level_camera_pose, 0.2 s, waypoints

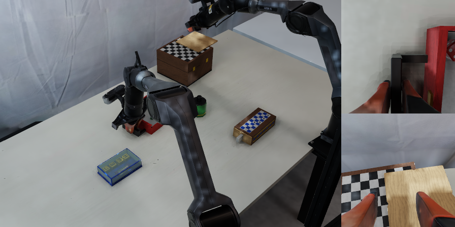R 86 675 1343, -48 67 56, 78 4 62, 37. L -129 849 973, -13 99 10, 64 0 77, 10. Camera 870, 0 63 78, 100 0 0
R522669586452567556578504562037 L468712493487599510564500577010

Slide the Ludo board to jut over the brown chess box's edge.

R526669587448559561583518553036 L468712493487599510564500577000
